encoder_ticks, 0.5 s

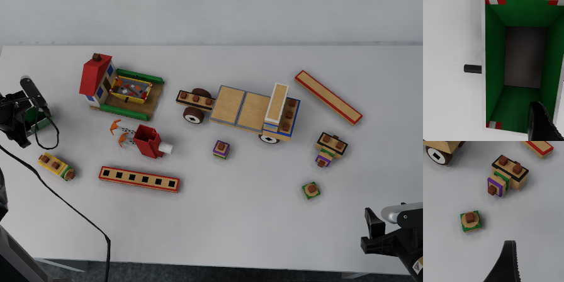R joints 8 22 -20 -1 42 1, 168 -277 169, 76 10 -64, 14 -99 1, 57. L joints 26 118 -87 1 50 78, 403 500 52, 17 11 -98, -80 -57 -20, 24. Camera 1 -6 849, 41 6 -91, 1 -100 -6
2145,2295,1822,2038,2532,2061,57,2345,3396,1061,2061,2621,2940,24

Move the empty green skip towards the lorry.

2145,2296,1822,2038,2532,2061,57,2343,3411,1076,2057,2590,2935,22
